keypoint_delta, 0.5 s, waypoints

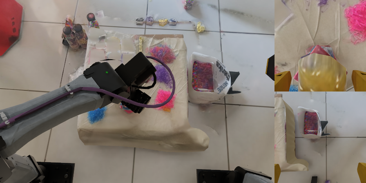R 357 424 194, 3 89 45, 100 0 -6, 93. L -22 626 194, 17 96 22, 78 0 -62, 71. Camera 716, -1 95 31, 100 1 0

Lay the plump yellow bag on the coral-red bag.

R500500500 L481451508504500496497500502
